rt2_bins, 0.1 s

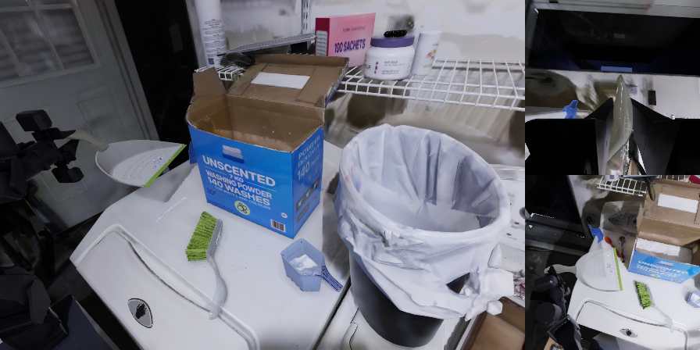R 273 279 220, 85 53 -2, -1 5 100, 14. Camera 106 -514 487, 63 54 -57, 61 -79 -7

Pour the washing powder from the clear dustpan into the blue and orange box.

0 125 125 149 126 126 129 255
